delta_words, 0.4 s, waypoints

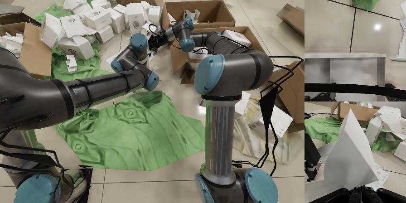R -41 612 713, -83 55 -2, -14 -18 97, 0. L -65 673 562, -4 96 27, -14 -27 95, 87. Camera 751, 1 89 46, 100 -1 0

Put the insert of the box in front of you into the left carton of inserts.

R tipaway 0 L down 5 near 6 tipnear 2 open 1
